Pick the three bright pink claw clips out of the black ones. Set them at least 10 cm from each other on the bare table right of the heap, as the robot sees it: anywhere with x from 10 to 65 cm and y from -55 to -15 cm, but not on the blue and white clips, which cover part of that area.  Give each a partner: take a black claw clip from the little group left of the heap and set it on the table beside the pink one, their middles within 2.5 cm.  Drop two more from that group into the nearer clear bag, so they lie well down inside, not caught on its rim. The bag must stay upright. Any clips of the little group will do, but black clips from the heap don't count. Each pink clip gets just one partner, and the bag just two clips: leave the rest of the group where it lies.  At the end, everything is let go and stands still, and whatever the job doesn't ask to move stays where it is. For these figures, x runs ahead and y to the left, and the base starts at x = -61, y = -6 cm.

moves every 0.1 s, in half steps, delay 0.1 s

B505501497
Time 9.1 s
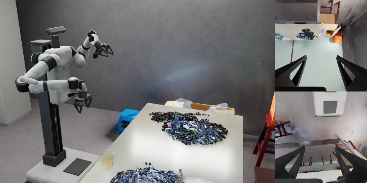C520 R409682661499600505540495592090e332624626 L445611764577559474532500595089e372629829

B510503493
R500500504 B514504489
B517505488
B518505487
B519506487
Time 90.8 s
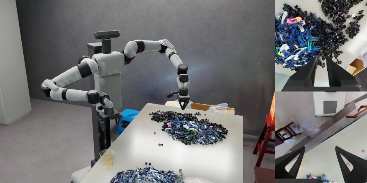C520 R460682598502600505582495557089e376624609 L577676662501600499493501600027e542587734

L592508601502480501500
L587514598502480501500
L562542574500482503500
L542566554500484503500
L514576525500492503500
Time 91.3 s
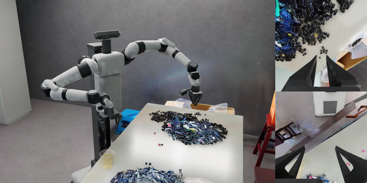C520 R460682598502600505582495557089e376624609 L599682683502600500474500596027e542588736

L495572504
L492550494
L498532496
L501514498
L501504498
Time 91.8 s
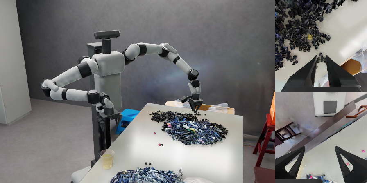C520 R460682598502600505582495557089e376624609 L597694684500600500474500597027e544595734

hold
hold
hold
L501508496
L503518492
L502526494
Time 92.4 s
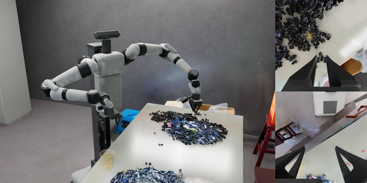C520 R460682598502600505582495557089e376624609 L599695683501600500474500597027e544596733

L499528494
L498520499
L500512497
L501504498500500500495
L501502498500500500495
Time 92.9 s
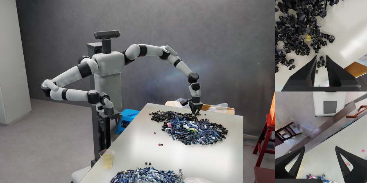C520 R460682598502600505582495557089e376624609 L598699683500600500474500597026e545599732

L500500500500500500491
L500500500500500500491
L500502500500500500491
L500500500500500500493
L500500500500500500494
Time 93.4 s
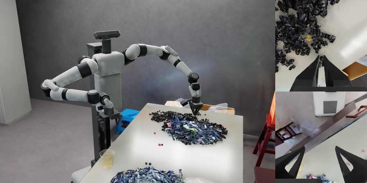C520 R460682598502600505582495557089e376624609 L598699683500600500474500597012e545599732

L500502500500500500495
L500502500500500500495
L500500500500500500506
hold
hold
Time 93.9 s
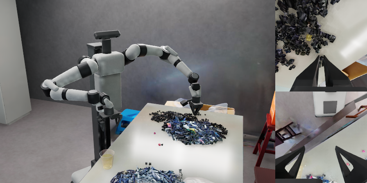C520 R460682598502600505582495557089e376624609 L599699683501600500474500597012e545598732

hold
L499488502500502500500
L500474500500506500500
L498444499499508502500
L497416498500508500500
L480398477500508500500
L458394459502510501500
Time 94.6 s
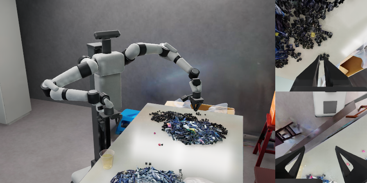C520 R460682598502600505582495557089e376624609 L598686681501600499478501598012e544592734

L429430432502510501500
L415466414500510500500
L398494406500512503500
L396500405500510503500
L400496400502510501500
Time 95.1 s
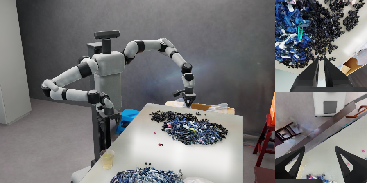C520 R461682598502600505582495557089e376624609 L578677661501600499485501599012e542588733

L401494398500512500500
L398498399500514500500
L396500402502512501500
L397498400502512501500
L397496400502512501500
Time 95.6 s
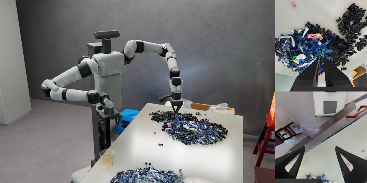C520 R461682598502600505582495557089e376624609 L555677636501600499493501600012e546596722

L400500407500512503500
L406502412500512503500
L421524428502512501500
L437542440500510500500
L458560469503508500500
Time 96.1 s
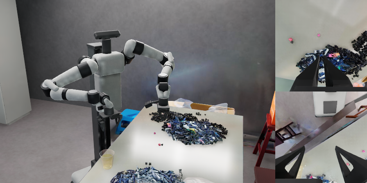C520 R461682598502600505582495557089e376624609 L536679616501600497501503600012e547607707

L472572487504508501500
L487566498503508502500
L493556500502508501500
L494542501500508500500
L492534501502508501500
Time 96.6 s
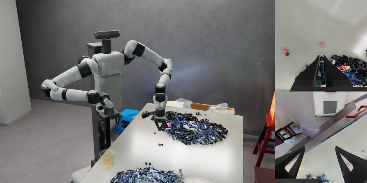C520 R461682598502600505582495557089e376624609 L533694613501600499506501600012e546616700

L488524503
L485518504
L482510504
L482506504
L488502503
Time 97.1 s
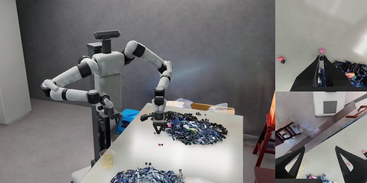C520 R461682598502600505582495557089e376624609 L531698614501600500508500600012e545618700

L486502502
L489502502500502500519
L492500501500502500519
L493500502500502500513
L494500501
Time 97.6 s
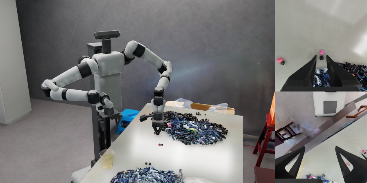C520 R461682598502600505582495557089e376624609 L530698614501600500508500600030e545618699

L494500501
hold
hold
hold
hold
